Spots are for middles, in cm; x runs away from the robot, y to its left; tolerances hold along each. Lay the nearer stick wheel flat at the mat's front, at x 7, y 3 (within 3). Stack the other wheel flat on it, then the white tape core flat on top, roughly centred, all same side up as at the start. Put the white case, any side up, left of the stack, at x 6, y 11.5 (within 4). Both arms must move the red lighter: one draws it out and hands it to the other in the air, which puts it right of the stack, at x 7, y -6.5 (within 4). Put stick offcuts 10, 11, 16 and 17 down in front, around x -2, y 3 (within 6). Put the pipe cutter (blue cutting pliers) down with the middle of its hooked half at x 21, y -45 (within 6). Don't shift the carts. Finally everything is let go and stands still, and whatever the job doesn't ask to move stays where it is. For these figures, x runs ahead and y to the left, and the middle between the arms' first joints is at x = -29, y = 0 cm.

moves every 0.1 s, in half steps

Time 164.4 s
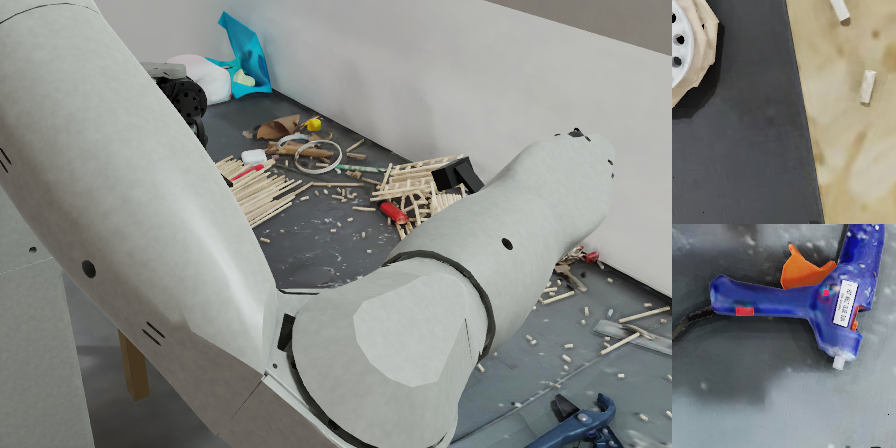C530 R535643460460582541571499570046e498593347 L452664513506599485410499456024e344624545

L533480556502480500500
L535482558502478500500
L536482562502478500500e530490529
L540484562502478500500e532488528
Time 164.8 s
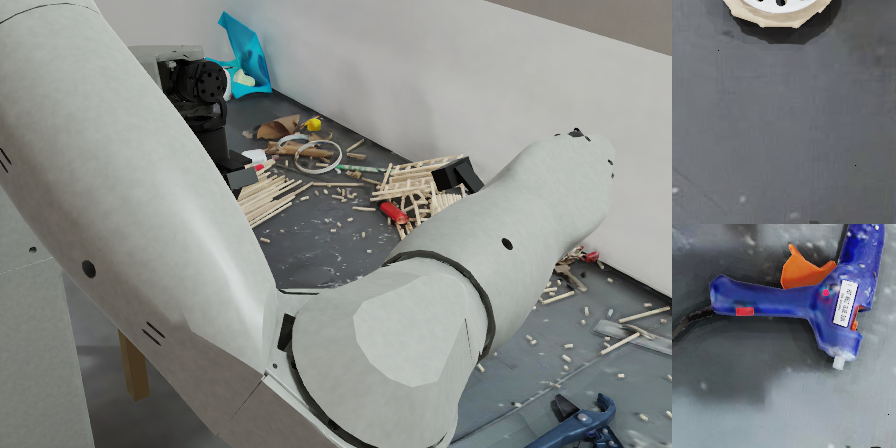C530 R535643460460582541571499570046e498593347 L457661523507599487417499444024e348623548

L541488568504478500500
L537494568504478501500
L536498562502474502500
L540498562502470500500
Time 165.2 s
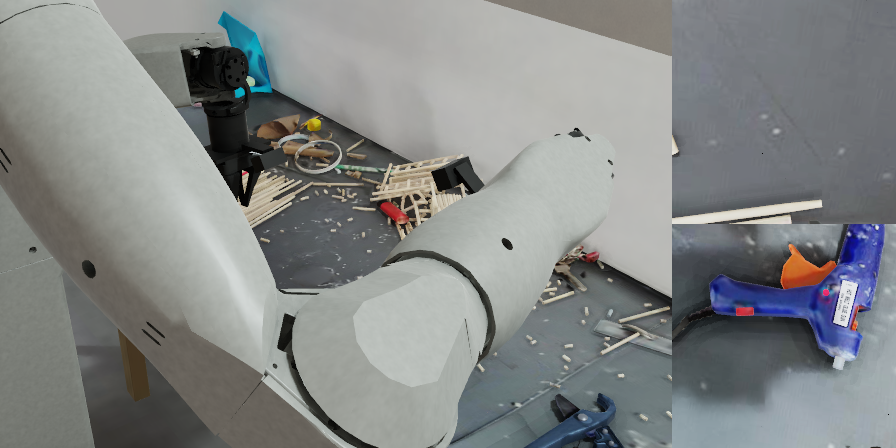C530 R535643460460582541571499570046e498593347 L464661536507599490428499431024e353622551

L531498542502480500500
L526508529500490500500
L523518525500494498500
L521518522500494498500
